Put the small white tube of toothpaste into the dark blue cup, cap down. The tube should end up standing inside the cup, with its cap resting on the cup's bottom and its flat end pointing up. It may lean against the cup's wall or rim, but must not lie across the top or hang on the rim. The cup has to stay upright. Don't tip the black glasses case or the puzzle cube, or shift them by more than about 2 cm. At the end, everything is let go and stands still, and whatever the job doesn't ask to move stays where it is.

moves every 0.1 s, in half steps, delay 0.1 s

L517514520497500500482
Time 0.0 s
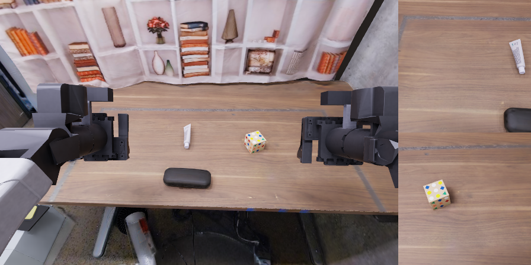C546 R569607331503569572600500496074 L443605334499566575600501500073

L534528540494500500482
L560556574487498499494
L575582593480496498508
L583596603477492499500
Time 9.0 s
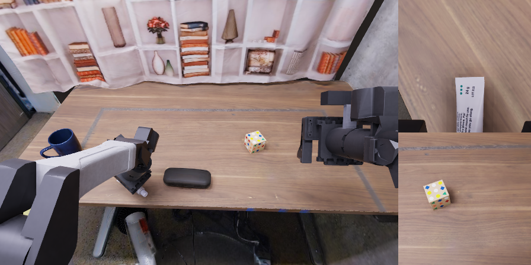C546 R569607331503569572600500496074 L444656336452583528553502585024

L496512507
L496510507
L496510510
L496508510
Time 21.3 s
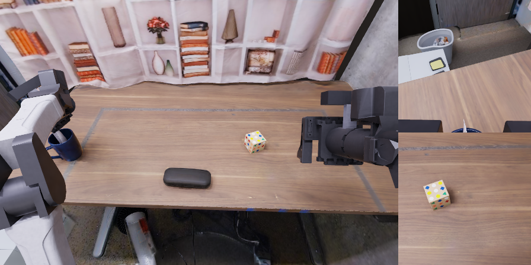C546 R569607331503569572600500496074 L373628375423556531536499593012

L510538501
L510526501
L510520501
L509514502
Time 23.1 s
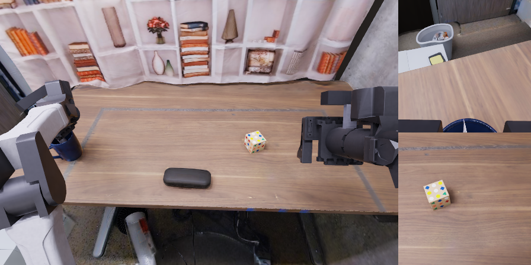C546 R569607331503569572600500496074 L373635374423557531536499593012

L500500500500500500515
hold
hold
hold
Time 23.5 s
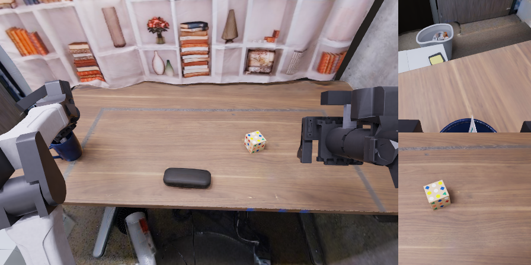C546 R569607331503569572600500496074 L373635374423557531536499593027

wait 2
L500484503
L500470506
L518428500
L534388504506500502500
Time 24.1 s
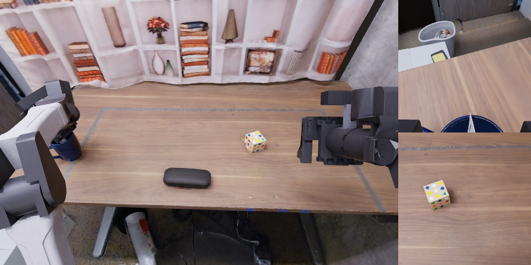C546 R569607331503569572600500496074 L374635373424559528536502593027

L552382495510500504500
L560384486515498508500
L551396476515496508500
L541404469516494509500
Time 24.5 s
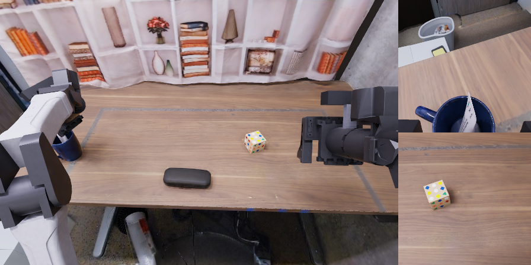C546 R569607331503569572600500496074 L383627372426561529539503592027

L518426471512494508500
L503450476506494505500
L494464479504494504500
L493466481504494504500
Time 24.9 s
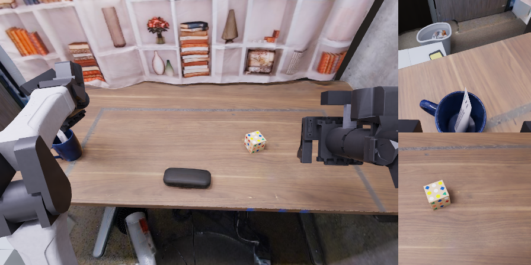C546 R569607331503569572600500496074 L388620371425558531539500592027

L493464483504496504500
L493462483506496505500
L495462485504496504500
L495468490504498504500
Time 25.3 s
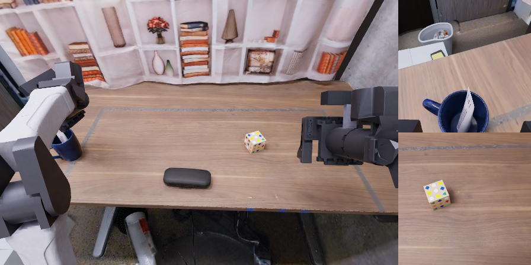C546 R569607331503569572600500496074 L388619370424558530538500593027

L497482497
L499492501
hold
hold
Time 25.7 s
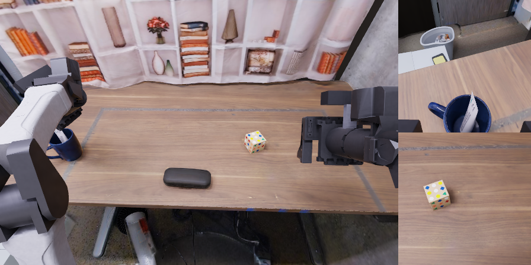C546 R569607331503569572600500496074 L387616368423556531537500593027

hold
hold
hold
hold
hold
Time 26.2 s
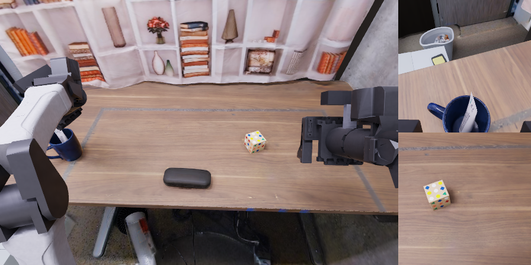C546 R569607331503569572600500496074 L387616369423556531537499593027

hold
hold
hold
hold
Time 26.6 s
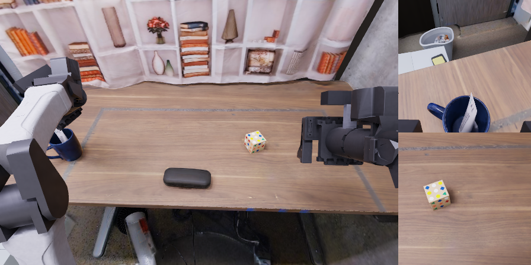C546 R569607331503569572600500496074 L387616369423556531537499593027

hold
hold
hold
hold
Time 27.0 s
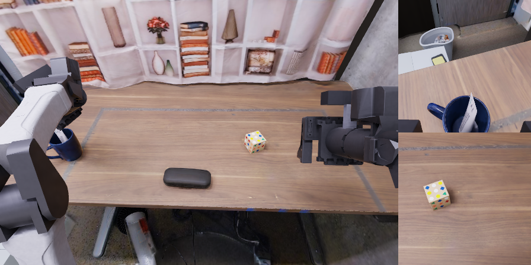C546 R569607331503569572600500496074 L387616369423556531537499593027

hold
hold
hold
hold
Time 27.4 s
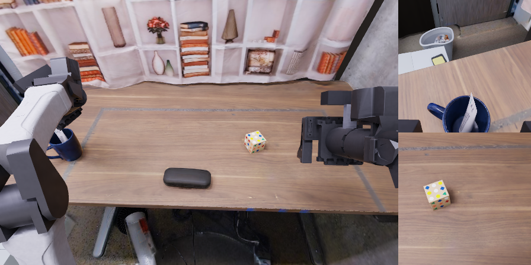C546 R569607331503569572600500496074 L387616369423556531537499593027

done
